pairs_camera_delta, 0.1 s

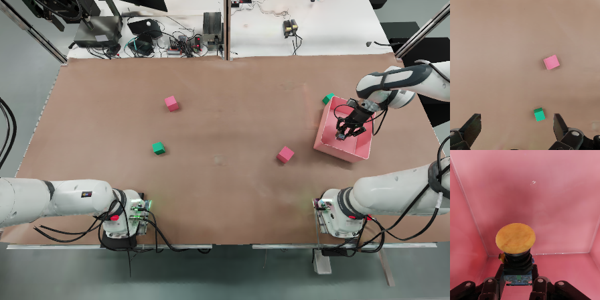R 614 -72 913, -23 70 68, 90 42 -13, 32. L -469 -385 553, -1 30 96, 100 -7 3, 85. Camera 935, -1 -35 -94

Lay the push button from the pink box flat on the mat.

R: position x=-16 y=-20 z=-51 rotation rx=-0.6 ry=+1.5 rz=-0.4 grip=-32
